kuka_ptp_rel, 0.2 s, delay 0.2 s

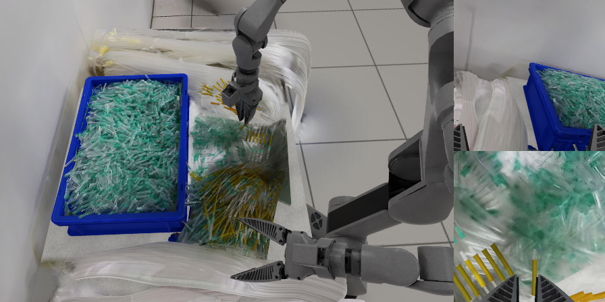R joints 36 -31 -129 -96 98 -59 4, 468 -158 72, 0 0 -100, 85 -52 0, 17. L joints 133 1 -43 -159 -56 34 -4, 369 368 253, 94 0 -35, 11 -94 31, 119. Camera 328 649 1068, 14 -55 -83, -97 -25 0

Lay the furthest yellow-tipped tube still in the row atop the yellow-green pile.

R: PTP_REL {A1 -0.87, A2 0.10, A3 -0.29, A4 0.43, A5 -0.52, A6 0.63, A7 0.00}
R: GRIP(17.7)
